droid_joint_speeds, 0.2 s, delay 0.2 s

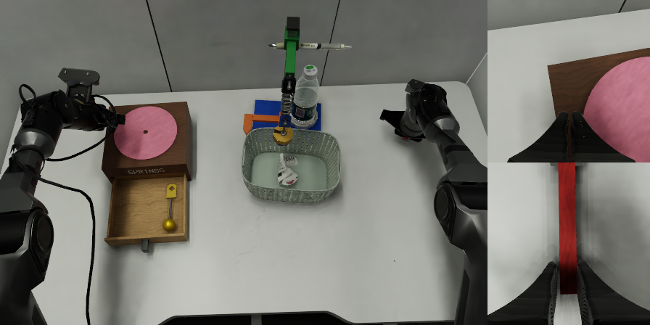R joints -2 142 -115 -15 51 34, 548 -376 24, 29 -19 -94, -49 -87 3, 11. L joints 7 121 -100 -12 41 21, 548 326 130, 52 -9 -85, -16 -99 1, 0. Camera 11 6 880, 48 2 -88, -2 -100 -3

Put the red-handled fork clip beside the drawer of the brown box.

[-0.01, -0.01, -0.02, 0.01, 0.03, -0.02, 0.99, 0.00, 0.00, 0.00, 0.00, 0.00, 0.00, 1.00]
